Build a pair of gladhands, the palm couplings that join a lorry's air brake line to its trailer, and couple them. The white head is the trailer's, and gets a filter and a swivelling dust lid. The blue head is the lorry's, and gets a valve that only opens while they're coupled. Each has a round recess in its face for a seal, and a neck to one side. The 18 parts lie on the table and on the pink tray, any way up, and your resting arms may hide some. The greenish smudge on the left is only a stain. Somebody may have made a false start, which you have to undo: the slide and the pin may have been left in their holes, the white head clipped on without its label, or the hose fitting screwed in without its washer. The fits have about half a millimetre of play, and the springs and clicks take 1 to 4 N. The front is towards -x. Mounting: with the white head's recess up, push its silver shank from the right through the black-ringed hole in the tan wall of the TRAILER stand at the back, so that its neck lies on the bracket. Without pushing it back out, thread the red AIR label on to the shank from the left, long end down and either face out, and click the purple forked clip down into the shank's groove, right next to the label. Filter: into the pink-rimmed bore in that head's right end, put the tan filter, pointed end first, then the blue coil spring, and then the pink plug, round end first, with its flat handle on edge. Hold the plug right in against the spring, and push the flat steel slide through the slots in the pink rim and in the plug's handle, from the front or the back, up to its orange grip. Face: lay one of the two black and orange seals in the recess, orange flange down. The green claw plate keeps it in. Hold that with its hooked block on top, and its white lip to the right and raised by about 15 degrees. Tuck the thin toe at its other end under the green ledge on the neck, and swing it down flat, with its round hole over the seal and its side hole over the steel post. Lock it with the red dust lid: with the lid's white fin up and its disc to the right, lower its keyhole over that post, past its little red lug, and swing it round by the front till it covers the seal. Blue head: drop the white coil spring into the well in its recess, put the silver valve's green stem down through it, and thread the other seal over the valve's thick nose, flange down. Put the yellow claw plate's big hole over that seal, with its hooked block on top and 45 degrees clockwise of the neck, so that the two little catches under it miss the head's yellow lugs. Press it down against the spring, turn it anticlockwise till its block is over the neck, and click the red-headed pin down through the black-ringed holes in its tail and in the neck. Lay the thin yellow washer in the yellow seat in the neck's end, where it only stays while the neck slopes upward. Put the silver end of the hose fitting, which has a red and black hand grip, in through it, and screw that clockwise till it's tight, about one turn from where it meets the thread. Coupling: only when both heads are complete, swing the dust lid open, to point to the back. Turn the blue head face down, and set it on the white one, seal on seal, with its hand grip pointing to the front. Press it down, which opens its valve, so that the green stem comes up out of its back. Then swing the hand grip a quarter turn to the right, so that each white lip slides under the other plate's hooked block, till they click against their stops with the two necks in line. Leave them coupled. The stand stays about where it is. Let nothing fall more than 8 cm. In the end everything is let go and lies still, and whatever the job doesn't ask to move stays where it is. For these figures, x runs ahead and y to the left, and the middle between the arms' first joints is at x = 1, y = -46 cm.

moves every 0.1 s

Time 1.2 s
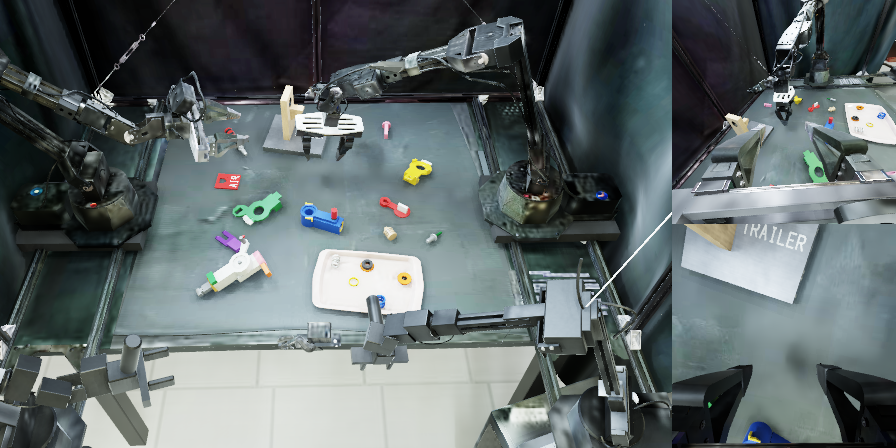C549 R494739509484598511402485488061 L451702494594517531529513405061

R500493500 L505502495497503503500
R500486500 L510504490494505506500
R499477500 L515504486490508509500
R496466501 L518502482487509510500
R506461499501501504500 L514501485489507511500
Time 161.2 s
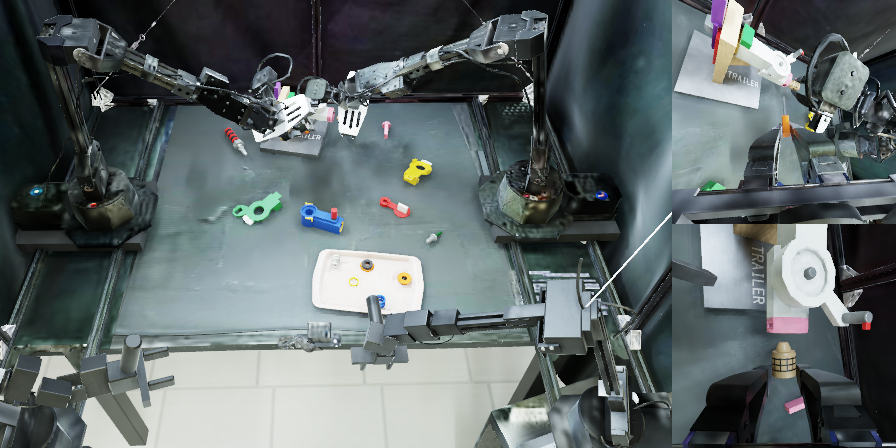C549 R509733536485585551481548414020 L486720512555563555578437493009

R498496503
R499495503
R499495503
R499495503
R499495503
R499495503
R499495503
R499495503
R499495503
R499495503
R499495503
R499495503
R499496502
R499496502
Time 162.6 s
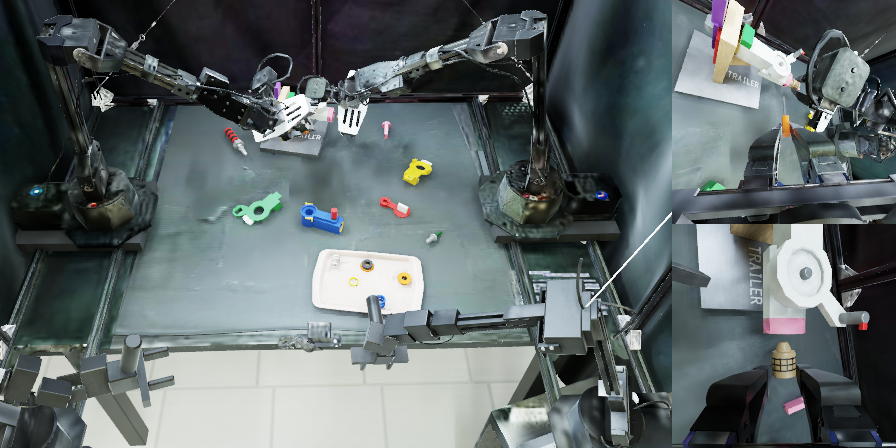C549 R509733537485585551481548414020 L485720512555563555578437494009

R498496500
R499497500
R499497500
R499496500
R499496500
R499497500
R499497500
R499497500
R499498500
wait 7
R497499501501499500490
R494499501501498501490
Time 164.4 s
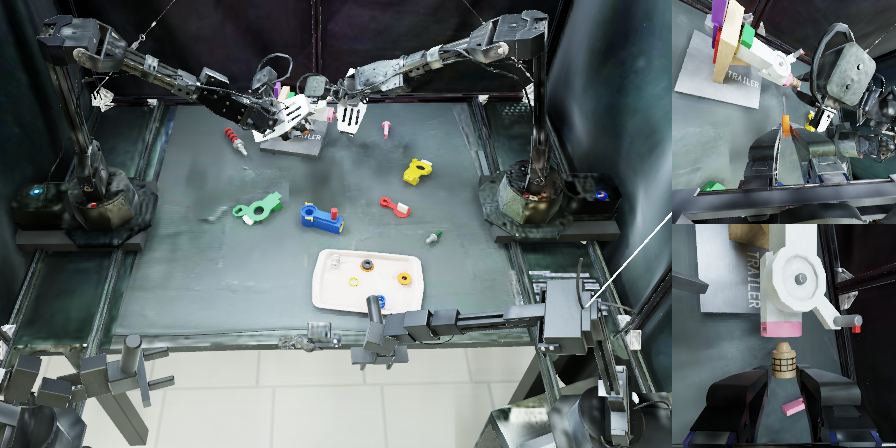C549 R508732537484584551480548415020 L485720512555563555578437494009

R493501501
R495503500
R498504499
R500506499
R500506499
R500506499
R500506499
R500506499
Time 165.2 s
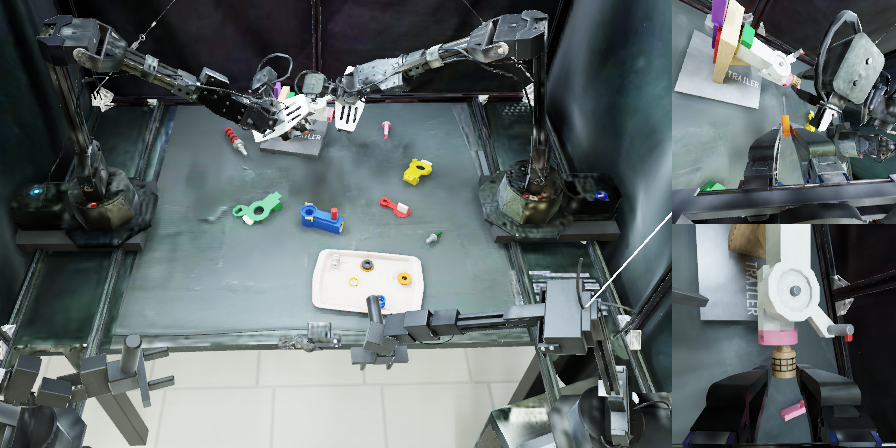C549 R507731538482584552480548415020 L485720512555563555578437494009

R500506499
R500504499
R500502499
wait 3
R500501500500500501490
R500502499
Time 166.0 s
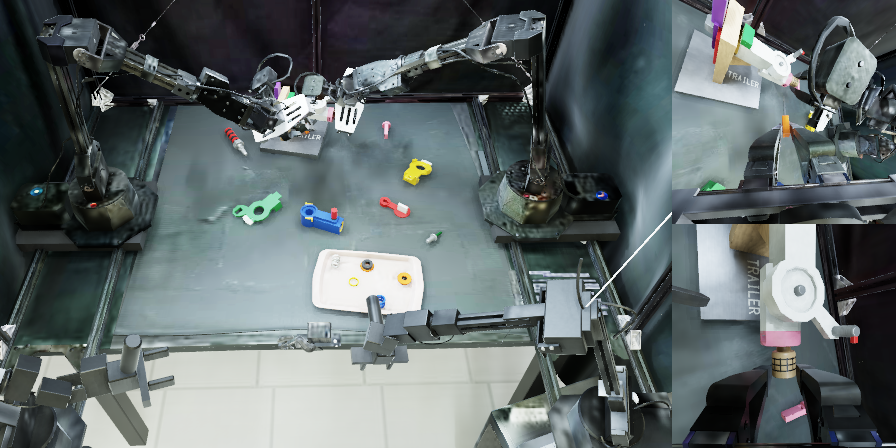C549 R506731538482584552481549415020 L485720512555563555578437494009

R500503499
R501503499
R502503499
R502503498
R502503498
R502503498
R502503498
R502503498
R502503498
R502503498
R502503498
R502503499
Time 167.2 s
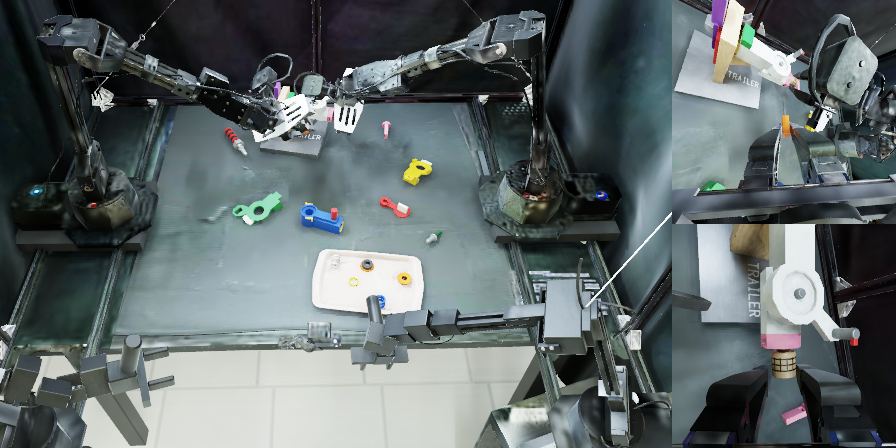C549 R506732538482584552480548415020 L485720512555563555578437494009

R502503499
R502503499
R502502499
R502502499
R502502499
R502502499
R502502499
R502502499
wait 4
R498499500
R496499501
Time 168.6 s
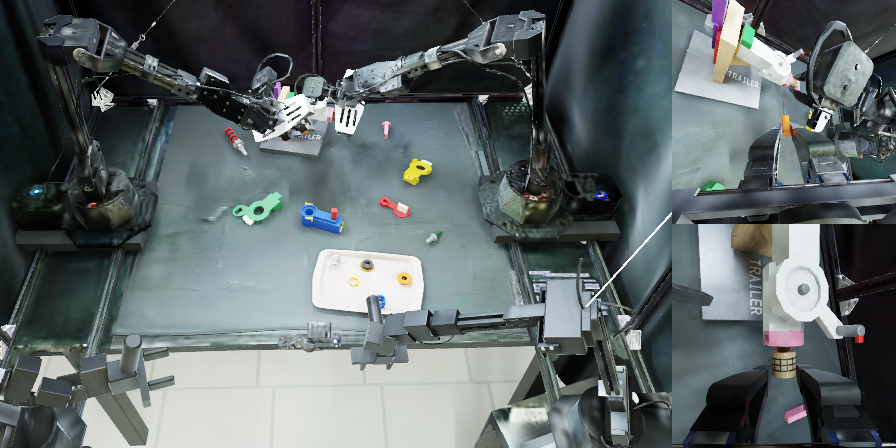C549 R506732537482584551480548415020 L485720512555563555578437494009

R497499501
R496498501
R496496502
R496496502
R497497502
R496497501
R496497501
R497496502
R497496502
R497496502
R497496502
R497496502
R497497502
